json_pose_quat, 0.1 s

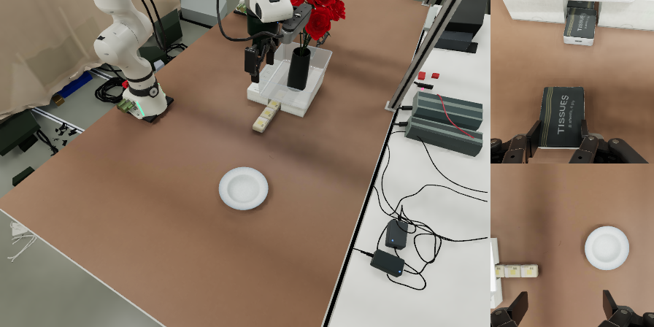R 586 -579 426, 3 -1 -100, 0 -100 1, 88. L 492 228 39, 4 -53 -85, -99 -14 4, 49. Camera 855 -1141 872, -30 50 -81, 87 49 -2
{"right": {"position": [0.586, -0.579, 0.426], "rotation": [0.003, 1.000, 0.003, 0.014], "gripper": 0.088}, "left": {"position": [0.492, 0.228, 0.039], "rotation": [0.194, 0.730, -0.626, 0.194], "gripper": 0.049}}

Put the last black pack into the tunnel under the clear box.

{"left": {"position": [0.493, 0.178, 0.034], "rotation": [0.211, 0.684, -0.665, 0.214], "gripper": 0.050}}
